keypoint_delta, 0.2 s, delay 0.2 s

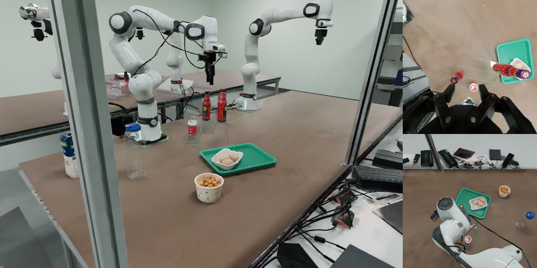R 52 276 1569, 3 100 2, 19 1 -98, 64. Camera 614, 0 36 93, 100 -1 0

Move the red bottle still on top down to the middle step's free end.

R555450384521501500464498490
